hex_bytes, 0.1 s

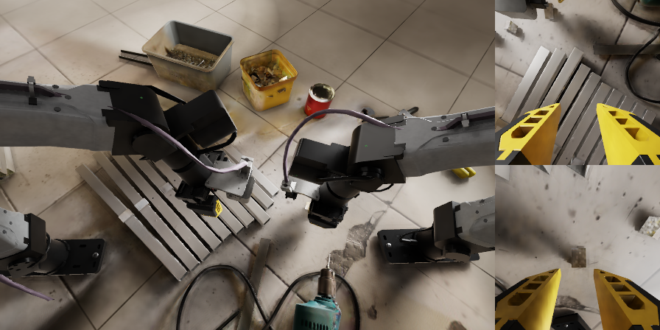R 171 519 179, -2 100 3, 35 -2 94, 43. L -49 458 182, 38 92 -13, -29 -2 -96, 48. Camera 547, 1 87 49, 100 -1 0

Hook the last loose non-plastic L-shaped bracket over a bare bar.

8358027BC8028388018A17FB8038037F67F57FF7B8
